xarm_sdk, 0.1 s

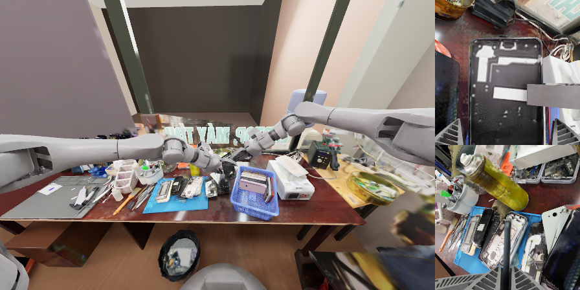R 588 -43 247, 12 73 -68, 33 -67 -66, 7. L 554 -20 217, 43 -63 -65, -10 -75 66, 90. Base. Camera 45 25 667, 86 2 -51, 2 -100 -1
right.set_servo_cartesian([588.1, -42.7, 247.0, -135.6, -18.7, 8.7])
right.set_gripper_position(49)
left.set_servo_cartesian([553.9, -20.0, 217.0, 134.6, -22.5, 13.5])
left.set_gripper_position(638)
base.move(0.0, 0.0, 0.0)

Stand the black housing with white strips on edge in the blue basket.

right.set_gripper_position(0)
left.set_servo_cartesian([545.5, -8.4, 227.5, 134.8, -22.6, 13.4])
left.set_gripper_position(646)
